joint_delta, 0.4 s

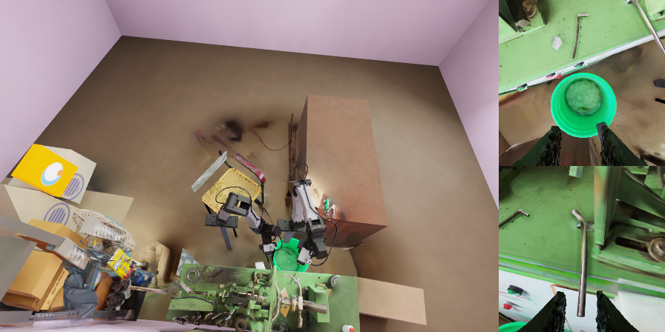R joints 75 106 37 24 50 40, 220 86 38, 86 23 -46, 25 -97 -3, 22. L joints 16 60 57 -70 13 34, 209 249 172, 34 -14 -93, -37 -93 1, 28. Camera 468 -17 1470, -52 -4 -85, -7 100 0

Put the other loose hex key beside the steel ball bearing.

R495507489523480486499 L500500500500500500501
